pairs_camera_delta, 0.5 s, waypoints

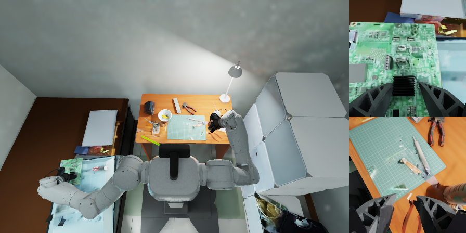R 255 71 1297, -36 19 91, 60 -70 39, 31. L -708 399 1254, -5 3 100, 99 -13 6, 36. Camera 1301, -2 -50 -87

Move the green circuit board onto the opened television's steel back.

R: position x=+0 y=+0 z=+0 rotation rx=+0.1 ry=+0.2 rz=-0.4 grip=+1 | L: position x=+3 y=+1 z=+9 rotation rx=+0.0 ry=-0.2 rz=+0.1 grip=-36
